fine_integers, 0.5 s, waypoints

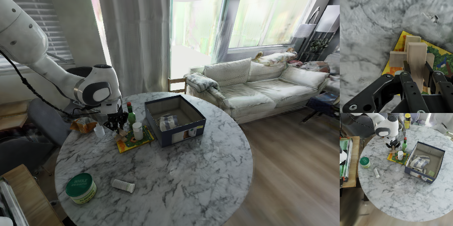R 523 12 71, 0 1 -100, 100 -1 0, 24. Camera 229 -515 583, 67 46 -59, 58 -82 2
52311,1152,7132,-22273,-21986,-134,2373

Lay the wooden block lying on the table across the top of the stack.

52196,1315,5532,-22768,-21630,27,23
